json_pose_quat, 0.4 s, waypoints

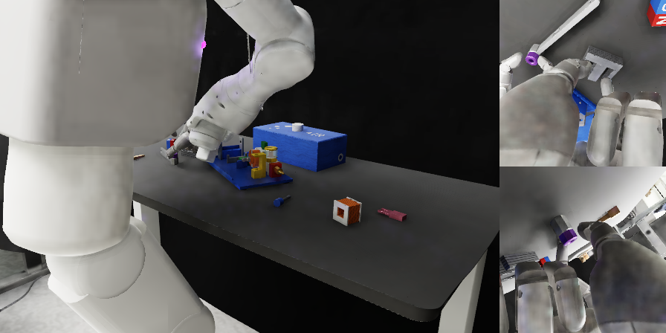R 307 199 30, -24 60 -76, -90 -43 -5, 27, tips -42 -81 195, -38 -114 195, -19 -80 97, 0 -82 92, 20 -87 81. L 390 265 66, 2 -8 -100, 96 -26 4, 22, tips -42 85 194, -40 115 195, -17 78 100, 1 80 93, 21 82 84. Camera -416 -699 347, 73 62 -30, 65 -76 0
{"right": {"position": [0.307, 0.199, 0.030], "rotation": [0.205, -0.798, 0.495, 0.277], "gripper": 0.027, "thumb": [-0.042, -0.081, 0.195], "index": [-0.038, -0.114, 0.195], "middle": [-0.019, -0.080, 0.097], "ring": [0.000, -0.082, 0.092], "little": [0.020, -0.087, 0.081]}, "left": {"position": [0.390, 0.265, 0.066], "rotation": [0.037, 0.795, 0.605, -0.016], "gripper": 0.022, "thumb": [-0.042, 0.085, 0.194], "index": [-0.040, 0.115, 0.195], "middle": [-0.017, 0.078, 0.100], "ring": [0.001, 0.080, 0.093], "little": [0.021, 0.082, 0.084]}}

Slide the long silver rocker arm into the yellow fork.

{"right": {"position": [0.313, 0.184, 0.071], "gripper": 0.029, "thumb": [-0.041, -0.082, 0.195], "index": [-0.038, -0.114, 0.194], "middle": [-0.019, -0.080, 0.096]}, "left": {"rotation": [0.037, 0.795, 0.605, -0.017], "gripper": 0.021}}
